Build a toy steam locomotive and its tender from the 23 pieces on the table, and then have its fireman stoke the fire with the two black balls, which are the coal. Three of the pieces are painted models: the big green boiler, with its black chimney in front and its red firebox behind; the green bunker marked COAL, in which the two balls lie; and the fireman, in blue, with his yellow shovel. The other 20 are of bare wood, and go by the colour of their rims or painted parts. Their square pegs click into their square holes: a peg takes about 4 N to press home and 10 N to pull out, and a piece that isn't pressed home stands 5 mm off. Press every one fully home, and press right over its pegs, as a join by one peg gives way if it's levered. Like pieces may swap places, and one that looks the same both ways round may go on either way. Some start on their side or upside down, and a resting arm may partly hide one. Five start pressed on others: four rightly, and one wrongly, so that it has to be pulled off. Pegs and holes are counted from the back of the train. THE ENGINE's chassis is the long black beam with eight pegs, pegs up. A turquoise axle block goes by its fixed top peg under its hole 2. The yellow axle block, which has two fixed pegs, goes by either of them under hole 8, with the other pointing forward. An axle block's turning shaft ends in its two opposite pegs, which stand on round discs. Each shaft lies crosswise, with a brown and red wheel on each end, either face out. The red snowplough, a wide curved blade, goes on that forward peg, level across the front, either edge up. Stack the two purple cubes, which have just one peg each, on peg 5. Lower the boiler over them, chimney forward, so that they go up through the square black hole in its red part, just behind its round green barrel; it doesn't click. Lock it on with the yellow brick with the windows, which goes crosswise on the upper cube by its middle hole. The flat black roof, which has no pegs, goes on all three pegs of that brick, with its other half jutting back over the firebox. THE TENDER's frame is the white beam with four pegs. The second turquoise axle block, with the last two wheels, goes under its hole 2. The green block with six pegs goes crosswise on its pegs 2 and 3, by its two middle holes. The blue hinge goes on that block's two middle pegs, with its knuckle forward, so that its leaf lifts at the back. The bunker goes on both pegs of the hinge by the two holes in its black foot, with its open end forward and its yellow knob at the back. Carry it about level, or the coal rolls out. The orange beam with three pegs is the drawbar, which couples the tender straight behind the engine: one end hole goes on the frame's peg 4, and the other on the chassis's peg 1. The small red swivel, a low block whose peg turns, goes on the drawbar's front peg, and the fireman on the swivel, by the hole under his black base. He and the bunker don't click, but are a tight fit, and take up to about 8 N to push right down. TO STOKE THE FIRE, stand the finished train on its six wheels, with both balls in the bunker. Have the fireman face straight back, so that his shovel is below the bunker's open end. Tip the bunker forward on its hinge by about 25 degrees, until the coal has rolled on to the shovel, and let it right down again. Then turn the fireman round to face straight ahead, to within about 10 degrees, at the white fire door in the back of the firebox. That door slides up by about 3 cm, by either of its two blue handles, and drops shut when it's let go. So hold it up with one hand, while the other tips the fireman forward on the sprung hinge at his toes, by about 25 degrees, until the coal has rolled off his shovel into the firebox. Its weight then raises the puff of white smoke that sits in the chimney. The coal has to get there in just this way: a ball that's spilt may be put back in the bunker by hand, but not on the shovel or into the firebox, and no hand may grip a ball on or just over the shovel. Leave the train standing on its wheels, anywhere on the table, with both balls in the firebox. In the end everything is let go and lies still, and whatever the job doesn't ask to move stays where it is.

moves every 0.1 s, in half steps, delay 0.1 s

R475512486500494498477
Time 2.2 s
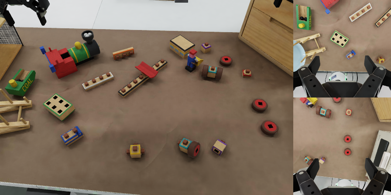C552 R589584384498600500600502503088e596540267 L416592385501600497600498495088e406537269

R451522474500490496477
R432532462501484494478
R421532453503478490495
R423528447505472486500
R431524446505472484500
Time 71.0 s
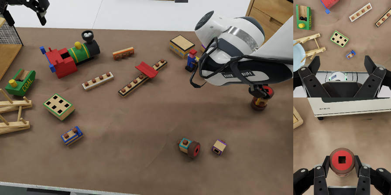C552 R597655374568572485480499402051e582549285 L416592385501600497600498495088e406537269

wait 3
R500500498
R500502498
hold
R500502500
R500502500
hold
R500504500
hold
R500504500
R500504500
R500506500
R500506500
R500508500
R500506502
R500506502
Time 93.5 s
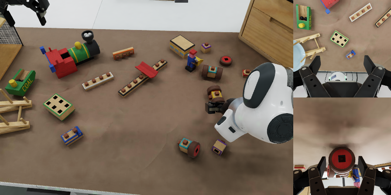C552 R558668373491570571400494493065e591540267 L417592385501600497600499497078e406537269

R508406501500504504500 L556534517505470493484
R514400503499510508500 L556532519507464493500
R518414502497512508500 L548528516507464493500
R522430500493520515500 L550524517507460491500
R524450494490526521500 L556524517507454489500
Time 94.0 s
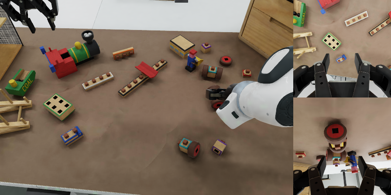C552 R556651374490571570401489497065e595538258 L425596388504600500599496515054e407537270

R523464490486534527500 L562522518509448487500
R525472486485536530500 L566524520509446487500
R525478484486536525500 L568522520507446487500
R526490481488528519500 L549516514505460489500
R526490478488530519500 L549514514505460489500
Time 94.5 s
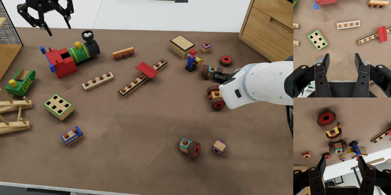C552 R556641376489573567406471516065e597537250 L435599391509599505590490542054e408537270

R526490478484534522500 L552516517507456487500
R526488478482538524500 L562518520507450485500
R524490476480540526500 L568520520505448484500
R524492474478542526500 L570520520504446482500
R524494474478542526500 L568520522504446482500
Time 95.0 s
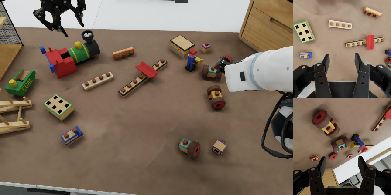C552 R558635376489575565418456537065e601537244 L444601394514599510575483564054e409537269

R524496476478542526500 L566520524502446482500
R522498476478544526500 L566522522502446482500
R520498478476546526500 L566522524502446480500
R518498480476546526500 L566526522502446480500
R517496484476546526500 L564528522500446478500
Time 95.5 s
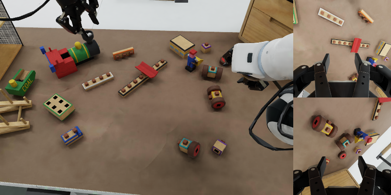C552 R561630375490579560440447560065e605537238 L456604397519597517549476584054e410537271

R519496488478548526500 L562530522500446478500
R519496490478548526500 L560532523500446478500
R517498490478548524500 L558536521498446476500
R517498490476548524500 L558538519498446476500
R515498493476548522500 L556544519498448474500
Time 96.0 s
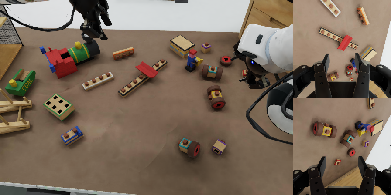C552 R564627374491583555469445577065e607538235 L467609401525594523517473595054e411538273

R513498493478550522500 L554546519498448474500
R513500493478550522500 L550552517496448474500
R515502493478550522500 L548556516496448474500
R519504492478548520500 L543558514496452474500
R522504494479546516500 L537556513496456476500
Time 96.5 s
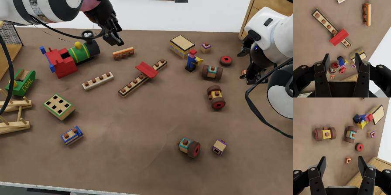C552 R566624374491586550501450587065e607538234 L476617404530591528484476596054e412538276

R520506494481538512500 L529550509496462480500
R515508493483532510500 L521542508498468482500
R513512493485528507500 L517534506499474486500
R511514493486524505500 L513528505499478488500
R511514493486520503500 L512524503499482490500
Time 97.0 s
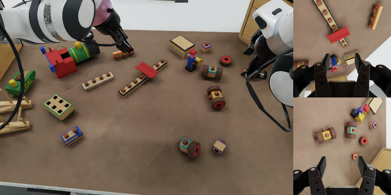C552 R568622374492588546522456587065e607538234 L480626405534589532463481591054e413539279

R511514493486518501500 L512520503499484490500
R511514493486516501500 L510520503499484490500
R512514495486516501500 L510520503501484490500
R510514495488514501500 L508518503501486492500
R510516495488512499500 L508514501501490494500
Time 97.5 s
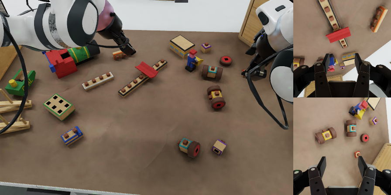C552 R569621374492589545530459586065e606538234 L482629406535588533456484588054e414540280

R508518495490510497500 L506508499502494496500
R507518493490508497500 L504504500502494496500
R506518495490506497500 L502502500502494498500
R508518495490506497500
R506516497492504497500
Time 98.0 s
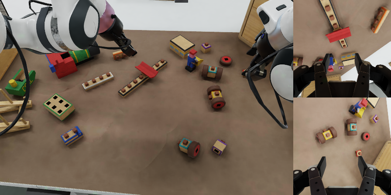C552 R569622374493590543533461586065e606538234 L482630406535587534453485587054e414540281

R502512502496504498500
R500508504
R500504504
hold
hold
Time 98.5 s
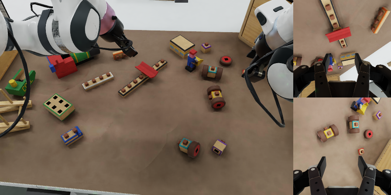C552 R570624374495591541534463586065e605537235 L483631406536587535452485586054e414540281

hold
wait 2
R504496498497514506500 L506526501497488492500
R510494497493528511500 L512554503495476484500
R514492499489538515500 L518582504492466477500
R516490501487540515500 L521602506491462473500
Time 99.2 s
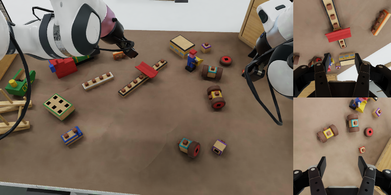C552 R571623374495592540542466584065e605537236 L483633406536586537445487583054e414540282

R512492501491532513500 L517588508492470479500
R510496503491530511500 L513590509493478485500
R508500503491530511500 L511588511495484488500
R508500503491532509500 L511592511495486488500
R511498505489536511500 L511594509497492492500
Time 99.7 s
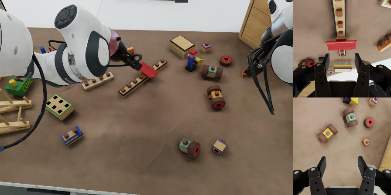C552 R573622373495593535562475575065e604537236 L485649406539583540431498572054e416543290

R514498505489542513500 L509592509
R516498505487546513500 L503566512
R518498504487550513500 L501540512
R516498505487550513500 L499516514
R517496506487550513500 L501504514
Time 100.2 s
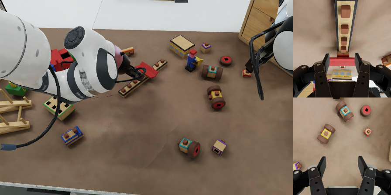C552 R576621373496595530582486556065e602537237 L486662405539583540428500570054e418547298

R517498506487550513500 L501500512
R519498506487552511500 L503500512
R519498506487552511500 L503502512
R519498506487552511500 L503504510
R517498506487552509500 L505506506
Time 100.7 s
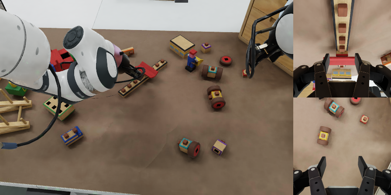C552 R579620373497597524596496528065e600537240 L486662407540582541429500570054e418547298

R519498506487552509500 L502504504
R517498506487552509500 L502502500
R519498506487552507500
R519498506487552507500
R519498506487552507500
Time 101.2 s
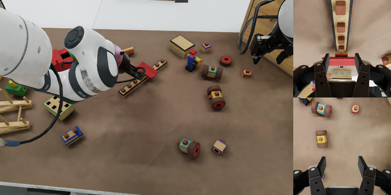C552 R582619374497598518600503496065e599537243 L486663407540582540429500571054e418548300

R519498506486552505500
R519496506486554505500
R519496506488554505500
R517496506488554505500
R519496506488554503500
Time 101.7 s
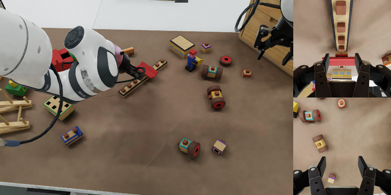C552 R586618374498599511593506463065e598537247 L486663407540582540429500571054e418548300

R519496506486554503500
R517494506486554501500
R517494506488554501500
R517492506490544501500
R517490506492536501500
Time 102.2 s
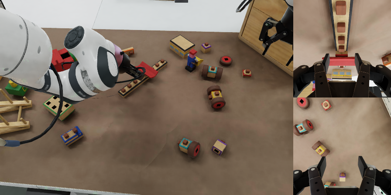C552 R588617374499600505576504435065e597537250 L486663407540582540429500571054e418548300

R518490504492530501500
R518488504492528501500
R514492505494520501500
R509496505496512498500
R504500504496508498500
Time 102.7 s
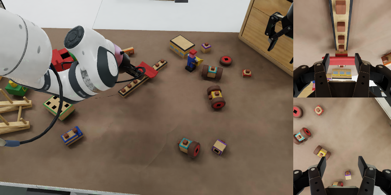C552 R591615374499600502564502423065e597537253 L486662407540582541429500571054e418548299

R504504502
R504504502
R504504502
R504502502
R504500502
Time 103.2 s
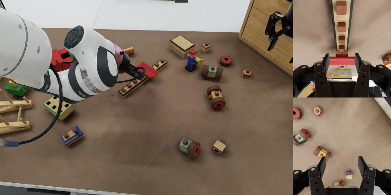C552 R591615374499600501562501421065e597537254 L486662407541582540430500571054e418548299

R504500502
hold
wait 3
L502516504
L506528503
L507536505
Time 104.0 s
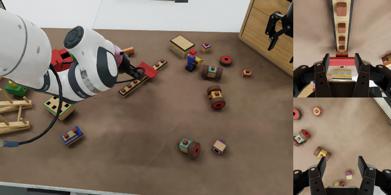C552 R591615375499600500561500421065e597537255 L486663407540582540430500571054e418548299

L509540507
L509540511
L509536515
L508530517506500499500
L508526519508500499500
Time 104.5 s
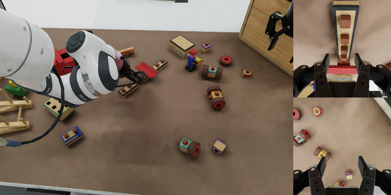C552 R591615375499600500561500421065e597537255 L486668405540583538429502571054e418549301

L508524521508500499500
L510524521508500499500
L510524519506500499500
L510518519506500499500
L510514521508500499500
